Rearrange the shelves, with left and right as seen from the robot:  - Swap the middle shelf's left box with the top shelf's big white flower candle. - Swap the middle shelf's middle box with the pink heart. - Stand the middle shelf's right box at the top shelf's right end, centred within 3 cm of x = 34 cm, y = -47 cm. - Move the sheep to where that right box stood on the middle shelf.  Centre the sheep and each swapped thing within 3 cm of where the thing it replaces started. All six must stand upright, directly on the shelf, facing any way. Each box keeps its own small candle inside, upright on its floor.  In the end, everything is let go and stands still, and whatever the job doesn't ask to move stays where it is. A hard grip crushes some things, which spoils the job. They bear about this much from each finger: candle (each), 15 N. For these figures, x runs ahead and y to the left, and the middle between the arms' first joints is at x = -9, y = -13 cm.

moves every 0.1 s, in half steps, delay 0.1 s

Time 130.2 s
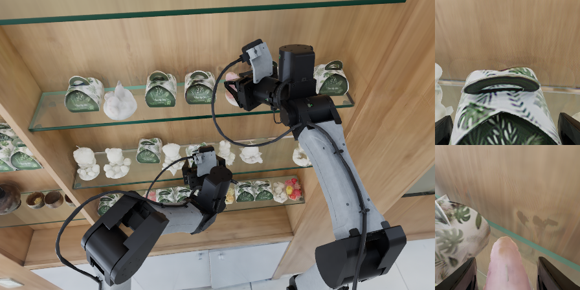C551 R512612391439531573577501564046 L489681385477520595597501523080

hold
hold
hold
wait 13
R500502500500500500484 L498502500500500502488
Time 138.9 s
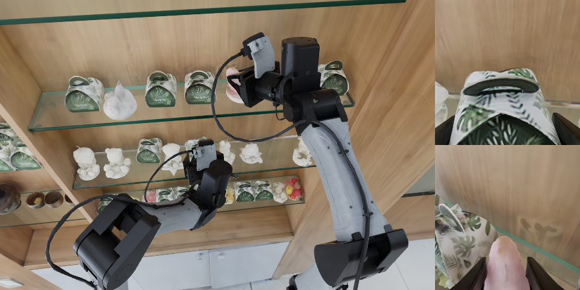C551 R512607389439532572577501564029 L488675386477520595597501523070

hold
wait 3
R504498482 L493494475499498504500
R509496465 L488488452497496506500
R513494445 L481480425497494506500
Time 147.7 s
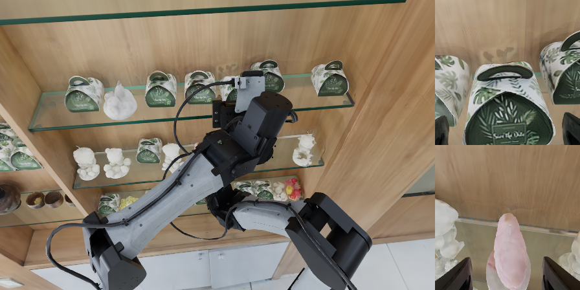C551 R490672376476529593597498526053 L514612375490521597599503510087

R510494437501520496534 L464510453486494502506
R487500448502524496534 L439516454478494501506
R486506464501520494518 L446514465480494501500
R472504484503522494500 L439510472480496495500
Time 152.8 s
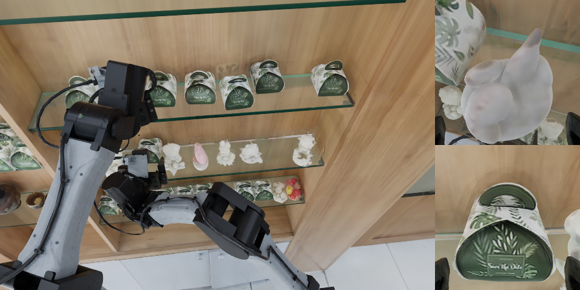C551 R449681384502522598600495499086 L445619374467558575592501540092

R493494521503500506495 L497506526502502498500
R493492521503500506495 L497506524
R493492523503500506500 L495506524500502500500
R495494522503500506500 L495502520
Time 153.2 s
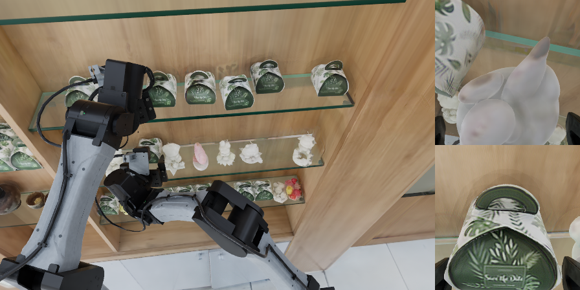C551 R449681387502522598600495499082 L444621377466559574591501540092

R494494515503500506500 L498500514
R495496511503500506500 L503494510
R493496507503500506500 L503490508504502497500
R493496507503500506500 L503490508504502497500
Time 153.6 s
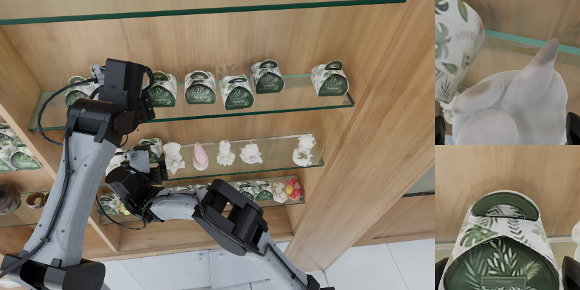C551 R449681388502522598600495499082 L443622377466559573591503540092

R495496507503500506500 L503490508504502497500
R495496507 L503490506
R495496505 L501490504
R498498504 L502492502
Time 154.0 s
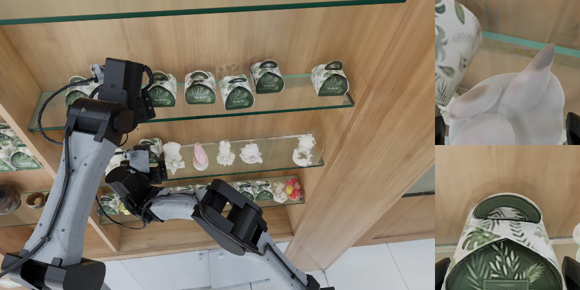C551 R449681388502521598600497499082 L443622378467559574592502540092

L500494502
hold
hold
hold
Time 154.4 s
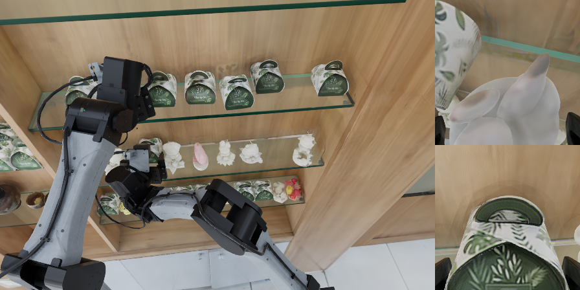C551 R448681389502520598600498499082 L444621379468558575592500539092

hold
hold
R500500500500500500487 L500502500500500502481
R500500500500500500487 L500502500500500502481
R500500500500500500493 L500502500500500500489
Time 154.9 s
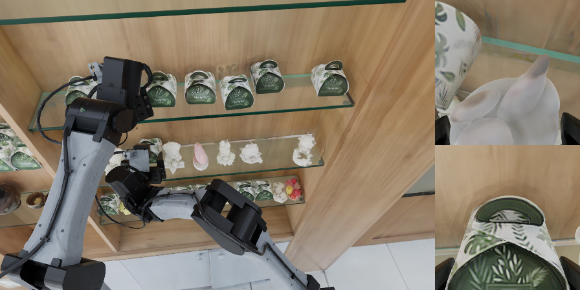C551 R448681389501520598600498499071 L444620379468558575592500539075

hold
hold
hold
hold
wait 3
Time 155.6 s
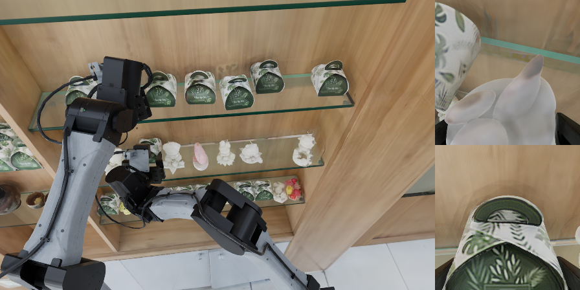C551 R448681389501520598600498499071 L444620379468558575592500539075

L498504498
L498504498
L499504496
L499504494
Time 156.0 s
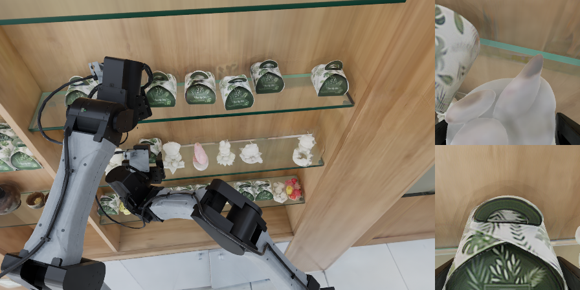C551 R448681389501520598600498499071 L444620379468557575592500539075

L499504494
L499504494
L499504494
L499502494
L499504494
L499504496
L499504496
L501504496
L501502496
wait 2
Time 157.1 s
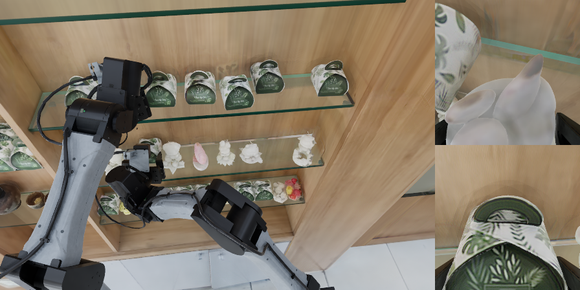C551 R448681389501520598600498499071 L444620379468558575592500539075

hold
R502492496 L501494494
R503484492498500498500 L499490490498500502500
R504478488 L500482486
R504470484 L502474488
R504464482 L505468495
R506456483 L508462503508500499500
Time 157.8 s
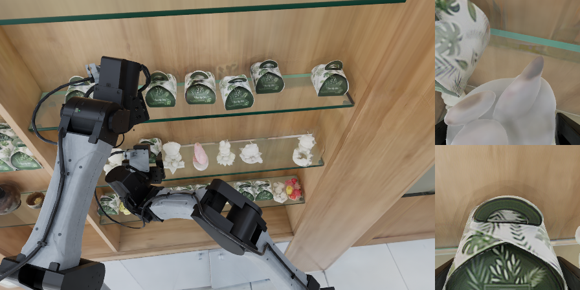C551 R448681389502521598600498499071 L442620374467562571592504539075

R506458483 L509464511512500498500
R504458484 L508468515514498498500
R504458486 L508470519516500498500
R504458486 L509468521516500498500
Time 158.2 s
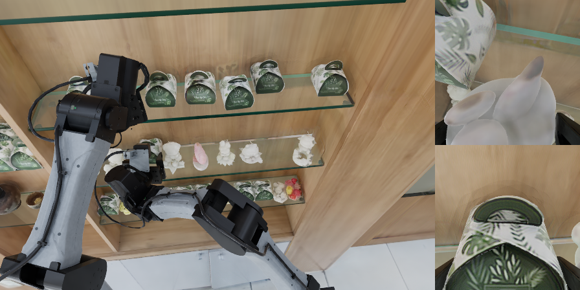C551 R449681388502522598600496499071 L442619373467563570592505540075

R504458486 L509468523516500498500
R504458486 L509468523518500498500
R502460488 L509470521516500498500
R503464494505502507500 L506476517514500500500
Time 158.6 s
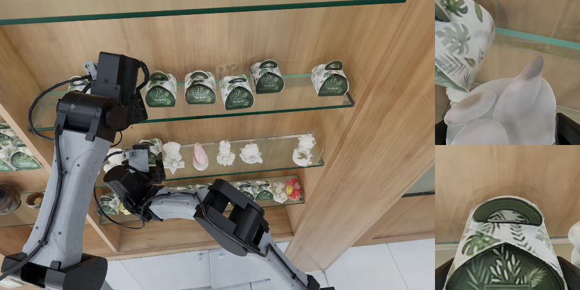C551 R449679387501523597600495500071 L443618374467562572592503539075

R504476499505502505500 L502480512510498499500
R504490502 L499486510508498501500
L497492506
L498498502
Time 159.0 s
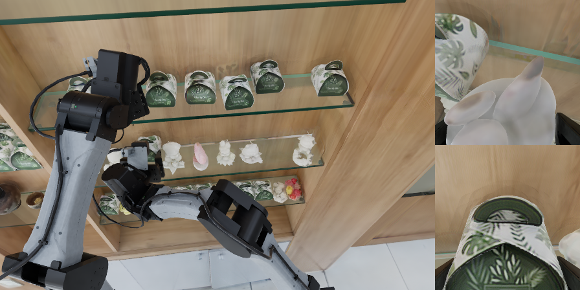C551 R449675386502521598600497499071 L444615376468558575592500540075

hold
R500506502 L498504498
R502506502 L498506498
R502508500 L498506498
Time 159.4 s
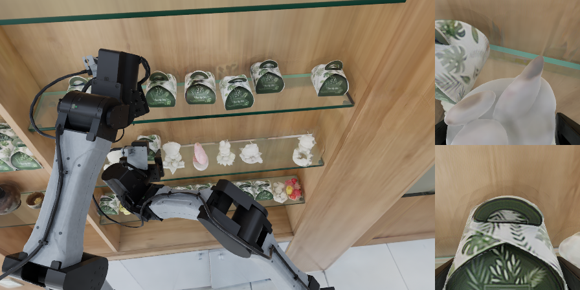C551 R449674387502520598600498499071 L443615376467557575592500540075

R502510500 L498506498
R502510500 L498504498
R502508500
R502508500
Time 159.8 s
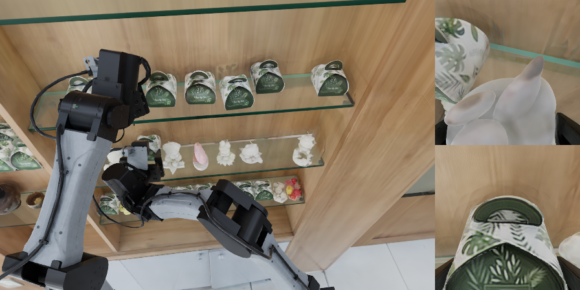C551 R449675387502520598600498499071 L443615376467558575592501540075

R500506500
R500504500
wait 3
R501500478498504498500 L498500484
R502498456499506496500 L496498471
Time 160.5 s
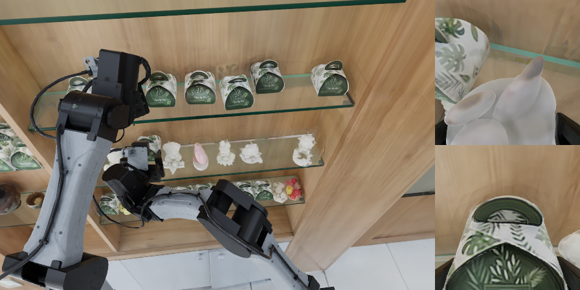C551 R449675386502520598600497499071 L443616376467558574592501540075

R499494429499506494500 L494494455
R493488410501504494500 L495484443500498500500
R496478409 L496480439
R495470411 L499484441
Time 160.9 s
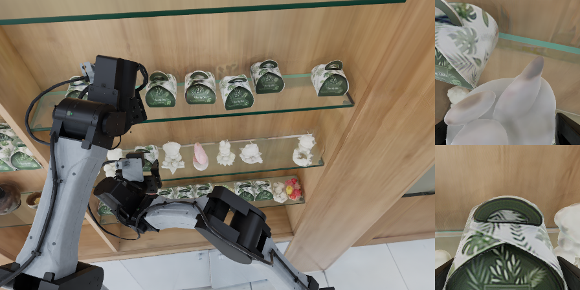C551 R446676374503521598600492499071 L443615369467559574592502540075

R499470415502506502500 L499490443500500498500
R497470413502506502500 L501494444
R500472439502506502500 L499496460
R502458440502500512500 L497496463503506494500
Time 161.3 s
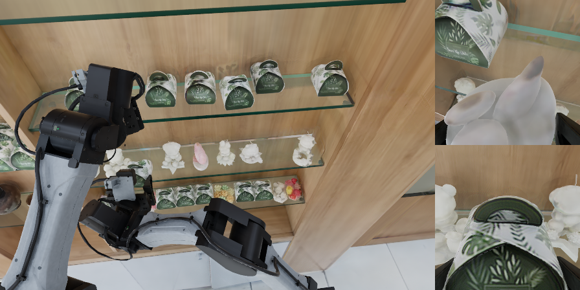C551 R444676362502521598600491500071 L443613362468559574592501539075

R504448438501494520500 L494498465505510491500
R507450444501494520500 L498498471505512489500
R530442457501486520500 L478494483511520489500
R552444472502478516500 L460498495513528490500
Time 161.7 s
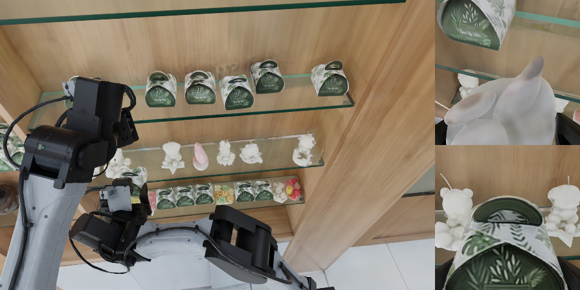C551 R444670353497521598600499504071 L441614356471559575593499537075

R552454487500478514500 L463504503511530493500
R545442496501476510500 L470502510514532498500
R544442504500474502500 L476506517514534500500
R560452504499472490500 L462516515512532504500
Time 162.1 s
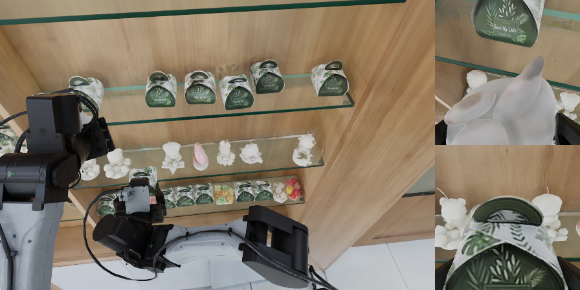C551 R456663350486520597599502514071 L429619353477559578595496531075

R554440505499476490500 L462524515513526506500
R540426503499478492500 L474528515515526508500
R530424500499480492500 L482532516513524510500
R522428499498484488500 L492532517515518508500
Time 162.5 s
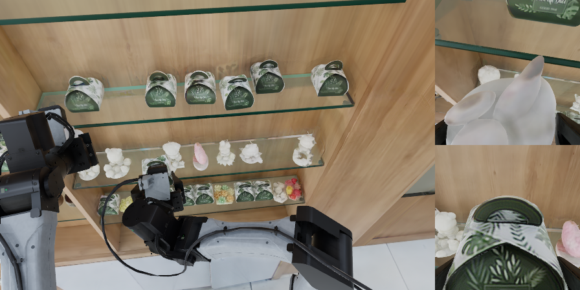C551 R465653351479520596598501521071 L420628352479560577596498528075

R514426498496486487500 L499534520515516508500
R504418499496488487500 L508540519515514506500
R502408498497490492500 L506538517515510506500
R504406499497492494500 L504536517515506506500
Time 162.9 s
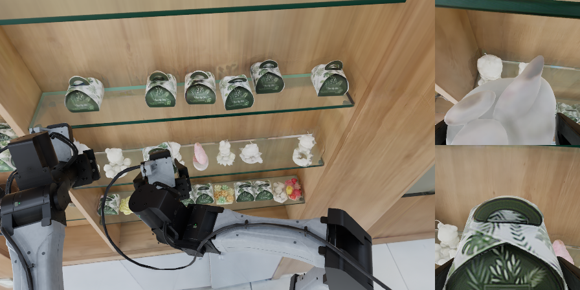C551 R467639352475521595597497526071 L419641352480560577597501524075

R506408499497492494500 L504536517515506506500
R504440497497492494500 L504512519516506504500
R495442495497494494500 L512514518515502506500
R484440496497494492500 L522518519515500506500
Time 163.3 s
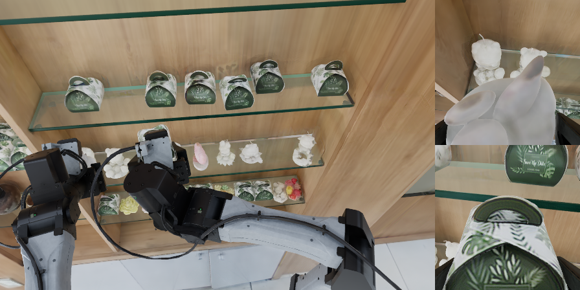C551 R468626352474521594596497527071 L419650352480559578597502524075

R472420496499494494500 L530536516513498506500
R454428496499496496500 L544534518512494502500
R440450496497496492500 L552522523514492500500
R428464493495496489500 L561512528516492498500
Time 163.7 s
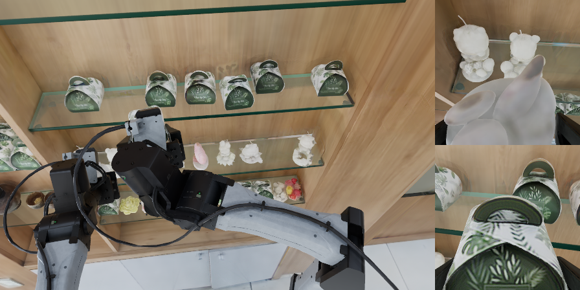C551 R463610352473518594596500528071 L427660352480560577598505522075

R446486493495498489500 L535498523519490496500
R457494505495498491500 L532502534517492494500
R462496513497498496500 L536508549515494492500
R457490521 L545514556511498491500
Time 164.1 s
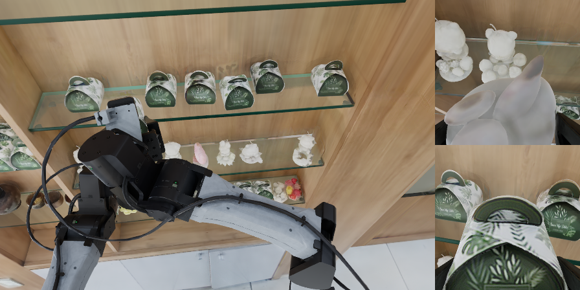C551 R455605352472520594596498529071 L434664356479557579597504523075

R460500531498496502500 L544520568509502491500
R466512544 L531518577509500491500
R471520553 L523518586511500493500
R467518554498494500500 L525514590511500493500
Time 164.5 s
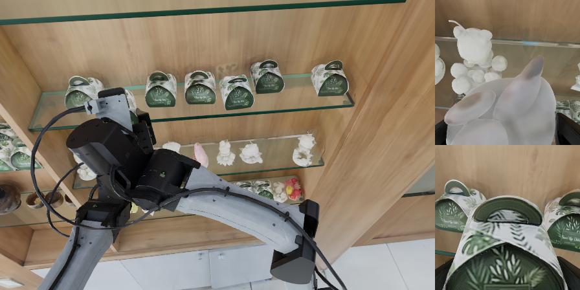C551 R452605357473520594596498528071 L439671364481560578598503522075

R465516550498492502500 L524502596515500494500
R463514550500492502500 L525490600519500494500
R465510552499492504500 L525486602521500495500
R466508548501492504500 L524488596519500494500
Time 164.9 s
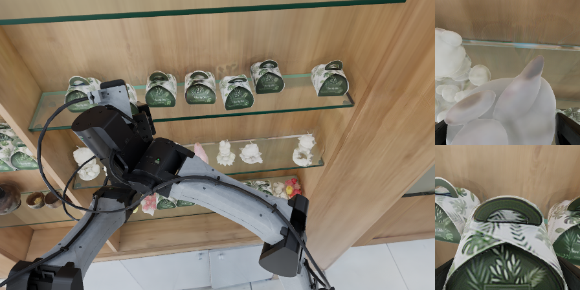C551 R450608366474521594596497528071 L441679375481562576597504522075

R469506536501492506500 L521484575517500494500
R470508528501494506500 L518486563517500496500
R471506524501494506500 L517488555515500496500
R473508525501494506500 L517492553513500496500
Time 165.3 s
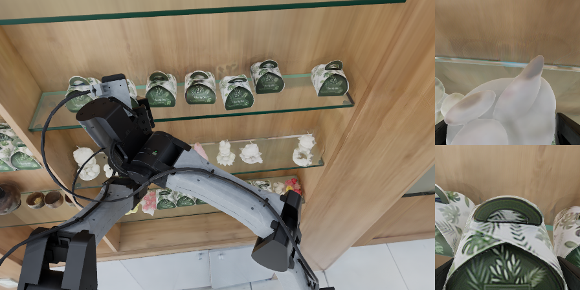C551 R449610372473521594596498528071 L443683384481561577597503522075

R477508523501496506500 L516494548513500496500
R478504515501494506500 L513486538513502496500
R479510509501494504500 L513484528511502495500
R479520507 L511486524511502495500
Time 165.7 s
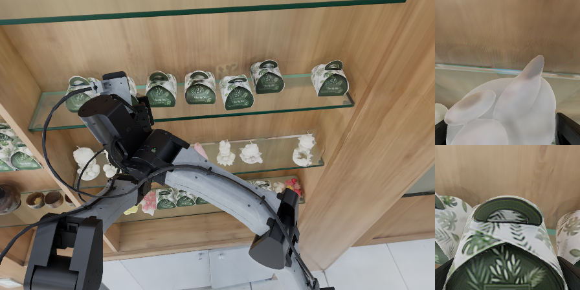C551 R448610374473520594596499528071 L444686388481560577597503522075

R481528506498496498500 L510492519508502497500
R485524504 L510500517506502497500
R492512503 L510506513
R492516503 L509508511
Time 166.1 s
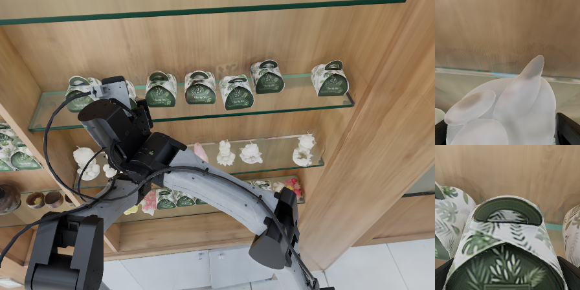C551 R447614374473521594596498528071 L444686388481559578597502522075

R494508501 L509506509
R496498499 L509506509
L509504509
L509504507
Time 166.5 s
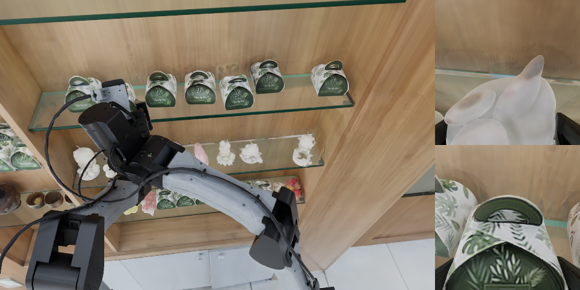C551 R446616375473521594596498528071 L444686389481559579597502522075

L509504507
L509504507
L509504505
L508504503
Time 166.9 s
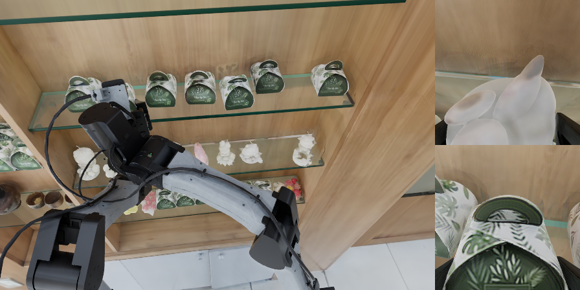C551 R446616375473521594596498528071 L444686390481558579597501522075

L506504501
L504504499
L502504498
L502504498
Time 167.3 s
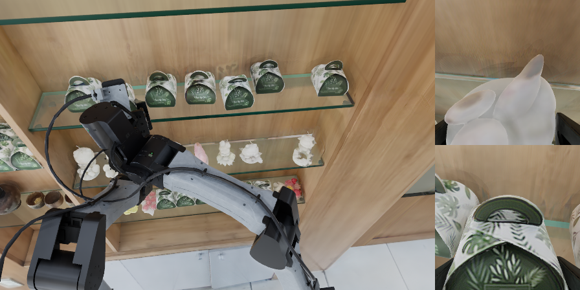C551 R446616375472521594596498529071 L445686390481557580598501522075

L502504498
L502504498
L502504498
L502504498
L502504498
L500504498
L500504498
L500504498
L500504498
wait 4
R502500500500500498519 L500504498498500500508
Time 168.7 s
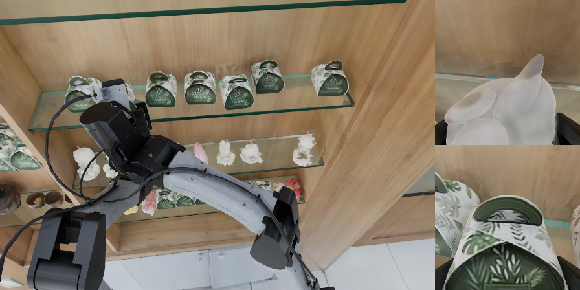C551 R446616375471521594596499530071 L445686390482557580598501522075

R500500500500500498519 L500504498498500500508
R500500500500500498511 L500502500498500502505
hold
hold
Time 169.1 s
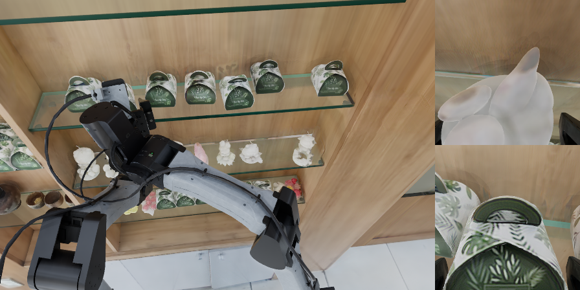C551 R446616375471521594596499530089 L445687390483558579598500521082

L496494501
R507496489500502498500 L498488482500496502500
R513494477500504498500 L501484462
R523488463 L504476438499496504500
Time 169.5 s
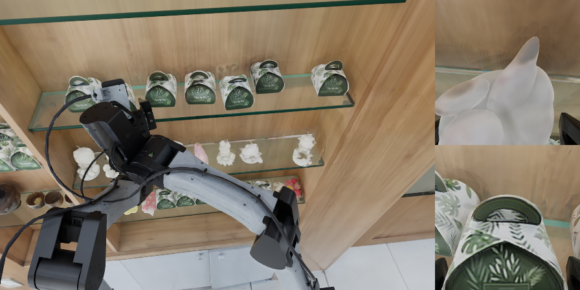C551 R447615374472521594596498529089 L446688388483560578598501521082

R524484451500506498500 L503470426499494504500
R523486448 L499468431501494504500
R516492466500506500500 L492476453502492502500
R513502473500506500509 L491482461502492502516
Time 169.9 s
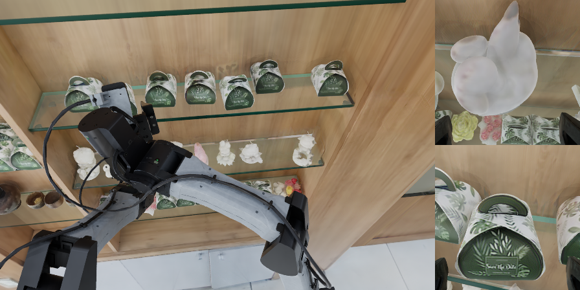C551 R449612367472521594595497530089 L449684379483560578598501520082

R507506475498504500509 L494484467502494500516
R506506470498504502505 L498482466504496501509
R504500470 L498478471504496501500
R507498477499502504500 L497478475506494501500
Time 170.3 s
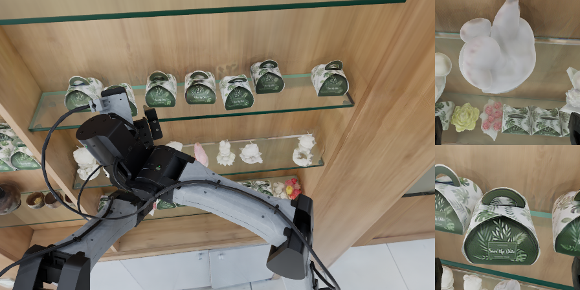C551 R450611363472521594595496530097 L450683374483560578598501520097

R508498481 L495480479504494501500
R506500483 L495484477504494501500
R505500480 L493482477504494501500
R502502482 L495482479504496501500
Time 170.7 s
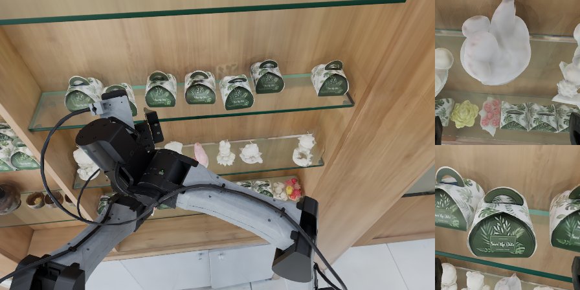C551 R451610360471520594595497530097 L451682371484560578598501520097

R502504488 L492484485504496501500
R503504492 L489488491504494502500
R502504496 L489492493504494502500
R502504496 L491492495504494502500
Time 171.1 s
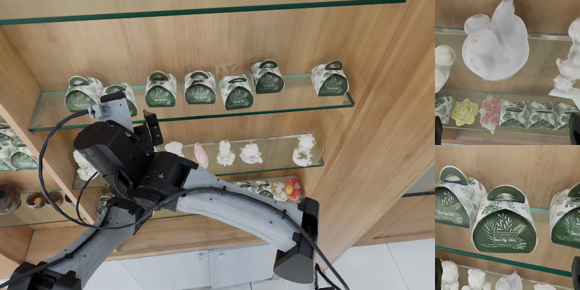C551 R451610359471521594595497530097 L451681370484560579598500520097

R502502496 L491490495504496501500
R501504496 L492488497
R500504498 L494490499
L494496499
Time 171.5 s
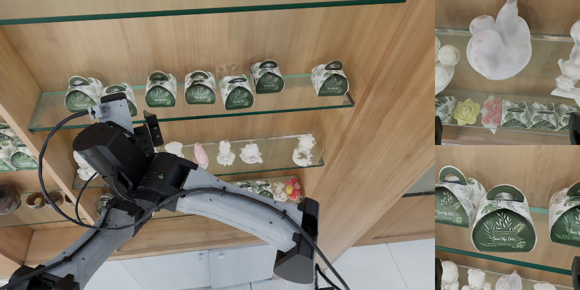C551 R451610358472520594596498529097 L450679369483558579598500521097

L496502499
hold
hold
hold
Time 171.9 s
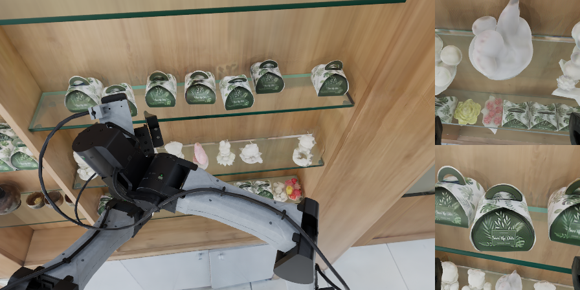C551 R452610358473520594596498528097 L450680369482558579598501521097

hold
hold
hold
hold
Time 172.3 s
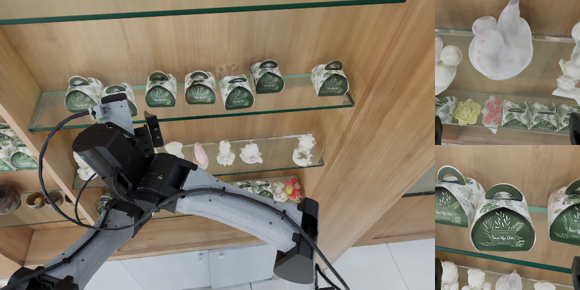C551 R452610358473520594596498528097 L450680369482558579598501521097

hold
hold
hold
hold
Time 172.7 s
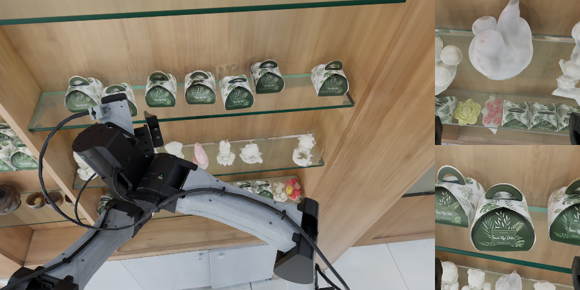C551 R452610358473520594596498528097 L450680369482558579598501521097

hold
hold
hold
hold
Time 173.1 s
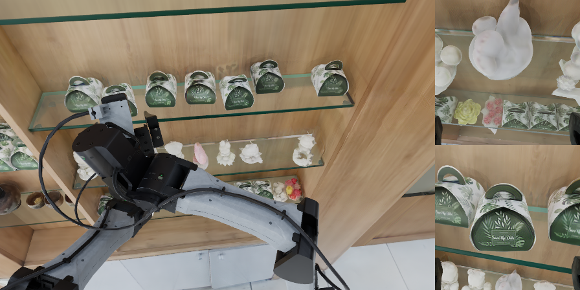C551 R452610358473520594596498528097 L450680369482558579598501521097

done
